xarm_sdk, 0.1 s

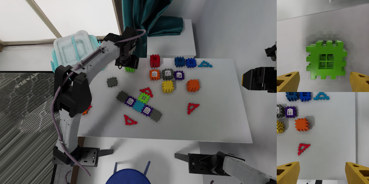R 272 -352 299, 43 2 -90, 1 -100 -2, 55. L 469 99 57, 25 -3 -97, -15 -99 -1, 60. Camera 54 -5 719, 36 6 -93, 6 -100 -4
right.set_servo_cartesian([271.8, -352.4, 299.2, -178.6, -25.5, -0.2])
right.set_gripper_position(497)
left.set_servo_cartesian([468.9, 99.3, 57.3, -179.4, -14.4, -8.9])
left.set_gripper_position(543)

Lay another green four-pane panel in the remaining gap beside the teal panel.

right.set_servo_cartesian([271.8, -352.4, 299.2, -178.5, -25.5, -0.2])
right.set_gripper_position(504)
left.set_servo_cartesian([475.1, 97.7, 53.4, -179.2, -15.4, -9.4])
left.set_gripper_position(545)
